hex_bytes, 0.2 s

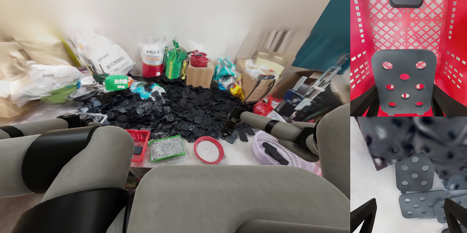R 382 617 425, -1 100 -1, 67 1 75, 74. L -406 541 320, 8 100 0, -6 1 -100, 54. Base. Camera 677, 0 72 70, 100 0 0

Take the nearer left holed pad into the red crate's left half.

80C8098027EF7FB7F72F97C181E8127EF7D57FE84B800800800
